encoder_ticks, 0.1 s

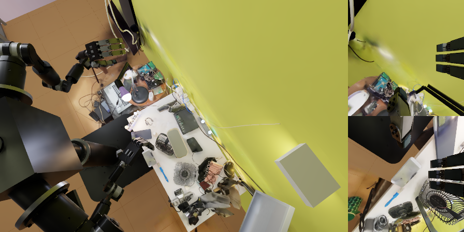R joints 69 -85 -108 -68 23 -33 -56, 207 -149 47, 8 -41 -91, -98 13 -15, 86, tips -111 -51 140, -139 -148 134, -113 -167 137, -88 -187 130. L joints -72 -79 -159 72 -138 -111 -36, 416 444 295, 78 2 -63, 63 -1 78, 114, tips -112 41 144, -161 174 130, -136 197 129, -109 216 121. Camera 393 -329 1278, 13 22 -97, 85 -52 0
2832,1083,820,1274,2307,1667,1414,86,-111,-51,140,-139,-148,134,-113,-167,137,-88,-187,130,1227,1153,243,2864,483,784,1639,114,-112,41,144,-161,174,130,-136,197,129,-109,216,121

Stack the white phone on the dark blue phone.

2827,1065,829,1293,2362,1628,1372,80,-111,-52,139,-135,-143,135,-109,-162,138,-85,-182,130,1225,1151,242,2870,484,787,1635,114,-112,41,144,-161,174,130,-135,196,130,-109,215,122
